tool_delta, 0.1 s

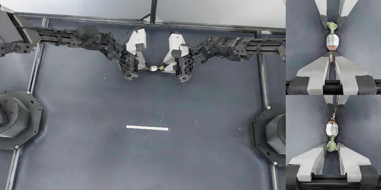R 88 836 388, -70 71 -3, -2 2 100, 19. L 16 835 389, 70 71 -9, 1 -14 -99, 4. Camera 858, 1 95 32, 100 -1 0

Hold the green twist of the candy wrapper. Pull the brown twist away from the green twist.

R499508490500501503481 L502493493498501495496
